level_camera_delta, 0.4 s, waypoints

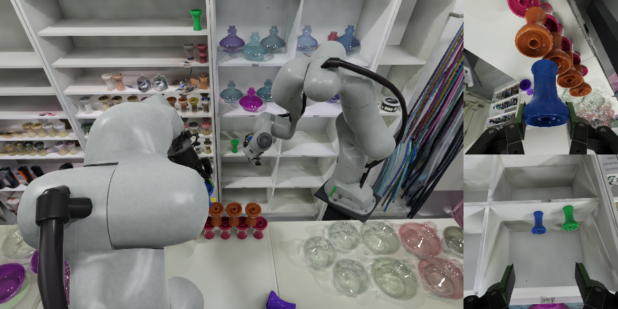R 130 899 1140, -3 67 74, -100 -1 -3, 79. L -87 657 586, 44 85 -29, 54 0 84, 54. Camera 1136, 0 65 76, 100 0 0

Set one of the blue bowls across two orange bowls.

R487604658501541498501 L500501502500500498460
